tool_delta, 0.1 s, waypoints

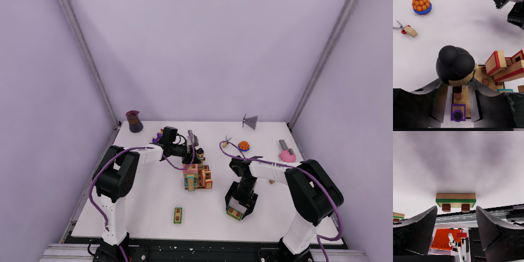R 164 799 296, -14 96 -23, 85 0 -52, 67. L 10 725 521, 95 32 5, 5 1 -100, 31. Camera 825, 0 71 70, 100 1 0

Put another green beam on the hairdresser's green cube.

R499500500500501499433 L501499499499499500469
